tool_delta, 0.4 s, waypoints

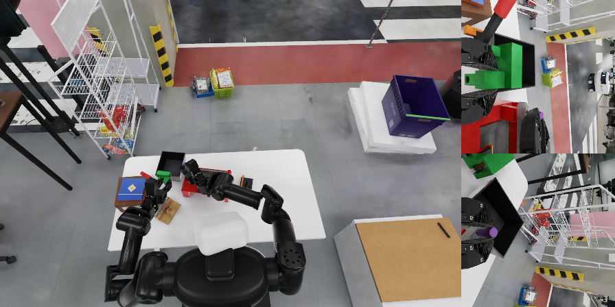R -265 1222 718, -54 43 72, 80 0 60, 14. L -353 1234 627, 13 47 88, 99 0 -14, 26. Camera 1424, 0 84 55, 100 0 0

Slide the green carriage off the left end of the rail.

R494500503500500500486 L500500500500500500490
